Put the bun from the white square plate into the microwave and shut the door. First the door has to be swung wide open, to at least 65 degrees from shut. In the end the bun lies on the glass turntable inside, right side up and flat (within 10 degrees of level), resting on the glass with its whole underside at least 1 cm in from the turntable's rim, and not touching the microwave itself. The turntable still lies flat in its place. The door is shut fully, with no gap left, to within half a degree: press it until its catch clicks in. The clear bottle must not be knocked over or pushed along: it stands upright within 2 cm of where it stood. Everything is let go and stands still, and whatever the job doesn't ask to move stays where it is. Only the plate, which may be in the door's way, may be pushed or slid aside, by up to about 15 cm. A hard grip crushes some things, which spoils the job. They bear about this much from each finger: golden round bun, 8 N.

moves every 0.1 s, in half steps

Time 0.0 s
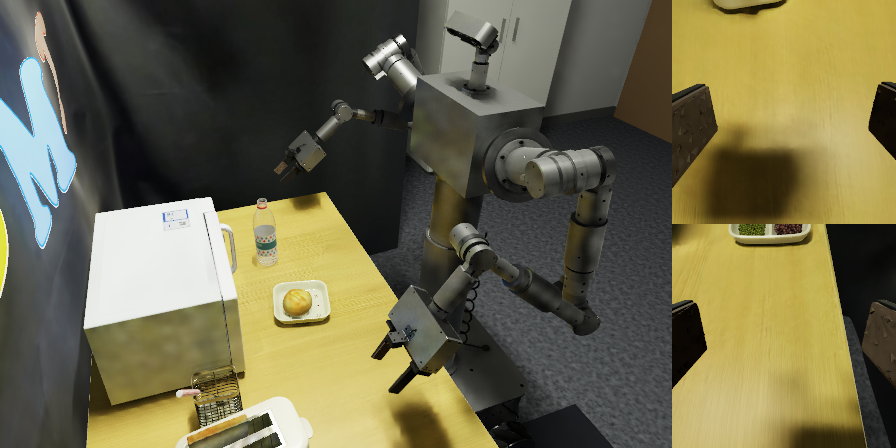C535 R452709613429564472466503594078e589682665 L525707410447583483468499595078e633700443

L480504520499492497500
L463504537499482497500
L439506561501476498500
L422510578501470496500
L416510582501468496500
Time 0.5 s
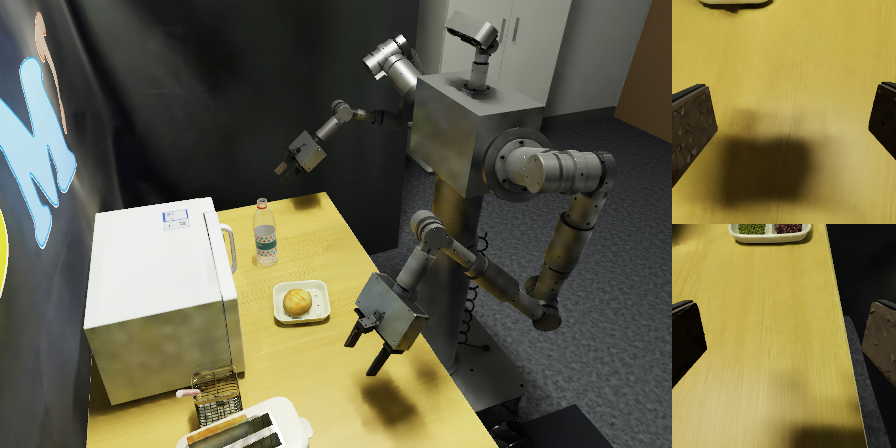C535 R452709613429564472466503594078e589682665 L511710423455585472448501585078e615703449

L417512587503468499500e391502519
L414510590502466501500e389496512
L415512586501466498500
L414512588503466499500
L415512592502466501500e386470532
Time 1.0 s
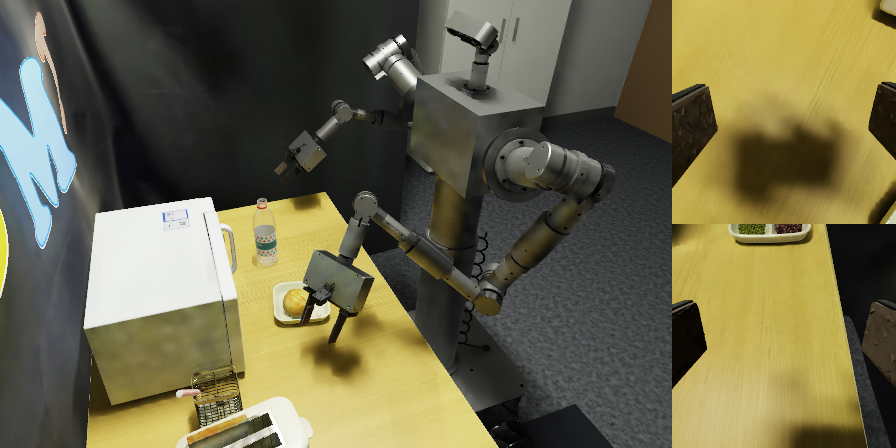C535 R452709613429564472466503594078e589682665 L488715447467585460423500564078e587700459

L419510592502468501500e386464520
Re500500500 L453502547502482501500e429476502
Re500500500 L486496514e472490483
L470506536503484499500
L449512558503474499500
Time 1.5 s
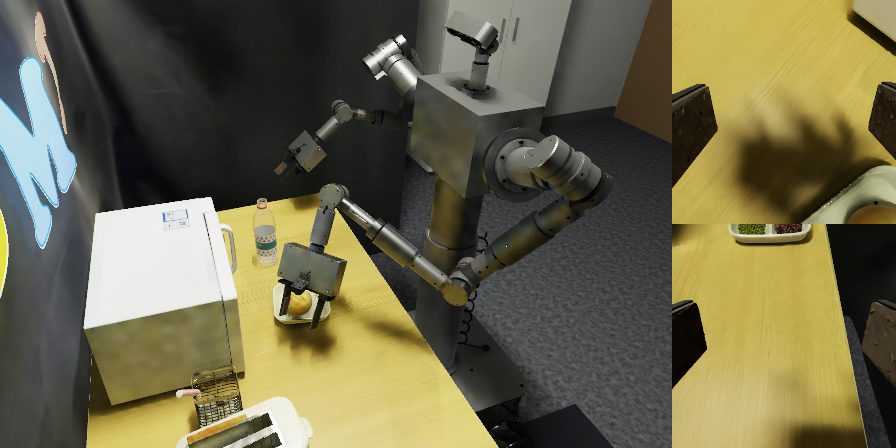C535 R452709613429564472466503594078e589682665 L476718459476586455412500548078e569694460

L443504568503478499500e418452521
L459504549503482499500e432460500
L471502532502488501500
L486500516
L497498503e492496493
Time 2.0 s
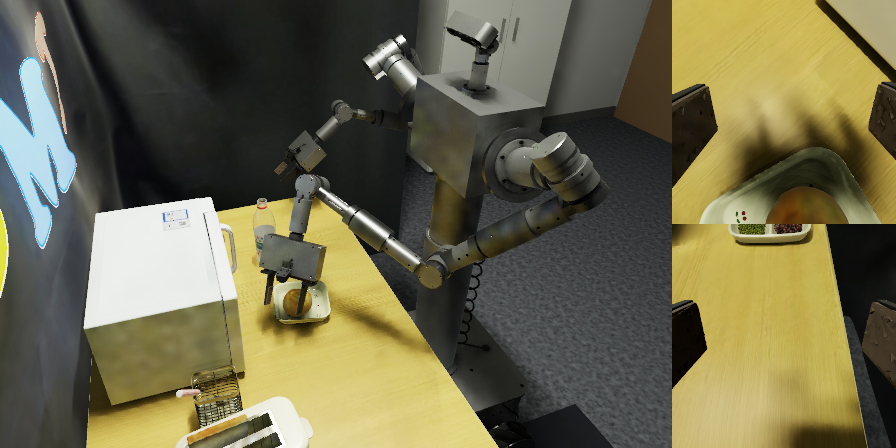C535 R452709613429564472466503594078e589682665 L468719469481586453407500537078e556686464

Le496498492
hold
hold
hold
hold
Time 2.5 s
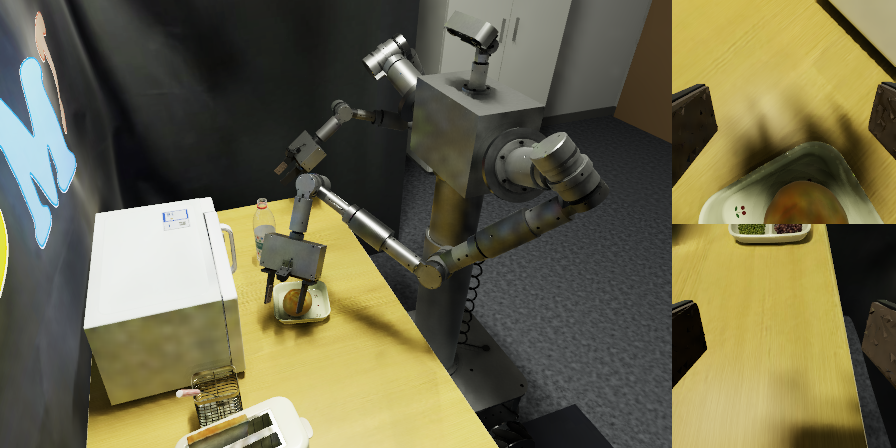C535 R452709613429564472466503594078e589682665 L468719469481586453407499537078e556686463

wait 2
L491530497
L481558493
L483572494
L488576493e497502473
L499564504e497500473
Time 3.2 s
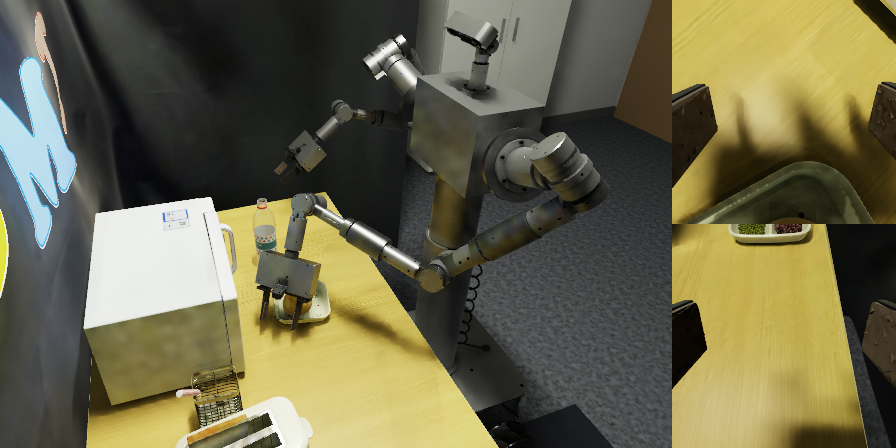C535 R452709613429564472466503594078e589682665 L464734468481587454407499536078e556686461

L505548508
L514526531
L521506548
L522500555e494492511
L520500554e488490504
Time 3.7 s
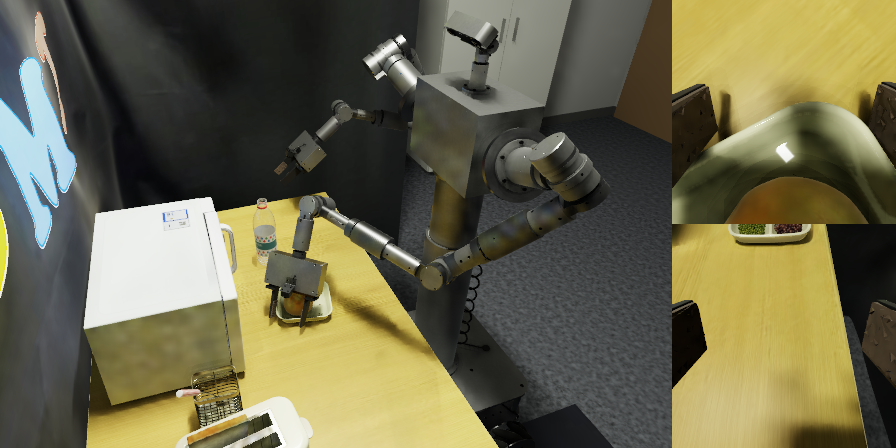C535 R452709613429564472466503594078e589682665 L469739479481587454407499537078e557686463

L520500556
L520500554
Re500500500 L512500530e489492500
L512500530e484488496
Re500500500 L507498522e486490497
